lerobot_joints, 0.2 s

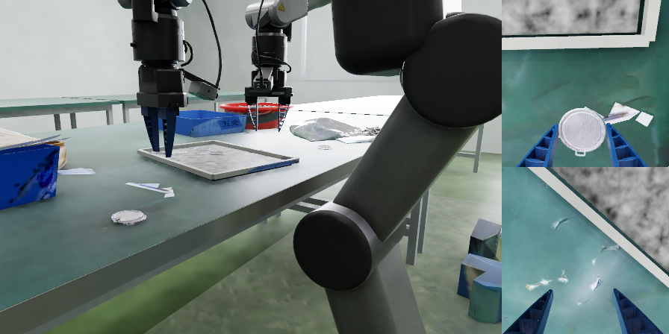R joints -70 -57 84 -107 110 -67 45, 323 -166 68, 0 0 -100, 89 46 0, 55. L joints -51 58 -64 -111 -117 -78 -50, 307 204 66, 0 0 -100, -97 23 0, 41. Camera -237 657 191, 58 -78 -23, -80 -60 0
{"right_j1.pos": -69.7, "right_j2.pos": -57.2, "right_j3.pos": 84.5, "right_j4.pos": -107.2, "right_j5.pos": 110.3, "right_j6.pos": -67.5, "right_j7.pos": 44.7, "right_grip.pos": 55, "left_j1.pos": -50.8, "left_j2.pos": 58.2, "left_j3.pos": -63.9, "left_j4.pos": -111.0, "left_j5.pos": -116.8, "left_j6.pos": -78.3, "left_j7.pos": -50.1, "left_grip.pos": 41}

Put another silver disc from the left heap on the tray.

{"right_j1.pos": -66.7, "right_j2.pos": -64.6, "right_j3.pos": 85.1, "right_j4.pos": -113.1, "right_j5.pos": 112.2, "right_j6.pos": -65.1, "right_j7.pos": 47.2, "right_grip.pos": 55, "left_j1.pos": -57.6, "left_j2.pos": 50.9, "left_j3.pos": -67.4, "left_j4.pos": -104.7, "left_j5.pos": -115.4, "left_j6.pos": -79.1, "left_j7.pos": -34.2, "left_grip.pos": 35}
